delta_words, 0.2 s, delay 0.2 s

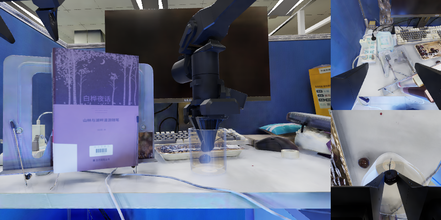R 88 60 447, 0 100 0, 13 0 -99, 21. L -259 -163 406, 5 65 76, 100 -1 -5, 86. Camera 117, 0 -3 100, 100 2 0

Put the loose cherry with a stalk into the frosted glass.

R away 1 cw 1 open 10 L right 0
